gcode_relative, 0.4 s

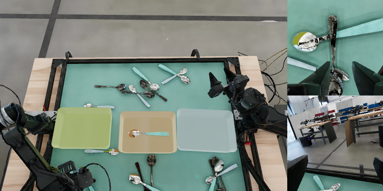R 188 -318 196, 90 43 1, 42 -87 -26, 80. L -265 265 76, -1 -1 -100, -91 -41 1, 27. Camera -290 -16 1016, 42 2 -91, 0 -100 -2

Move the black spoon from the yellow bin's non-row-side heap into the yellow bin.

T2 G91 G1 X4.8 Y1.7 Z-15.2 A0.0 B0.0 C0.0 S27.5
